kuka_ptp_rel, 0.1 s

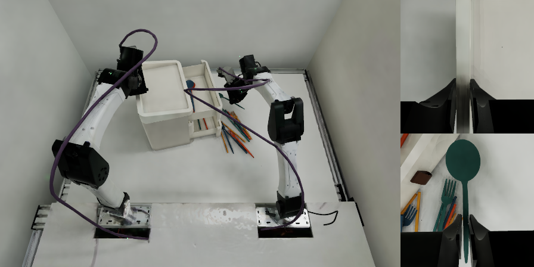R joints 14 135 118 -48 -23 -36, 512 -135 72, 28 46 -84, 82 -57 -4, 6. L joints -14 94 96 -50 -20 -20, 415 254 262, 69 18 -70, 25 -97 0, 15. Camera -175 12 950, 50 0 -87, 1 -100 0

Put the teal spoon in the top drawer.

R: PTP_REL {A1 0.11, A2 -1.74, A3 1.24, A4 -0.99, A5 -0.69, A6 5.46}
R: GRIP(0.0)
L: PTP_REL {A1 0.00, A2 0.02, A3 0.11, A4 -0.09, A5 0.00, A6 0.00}
L: GRIP(0.0)
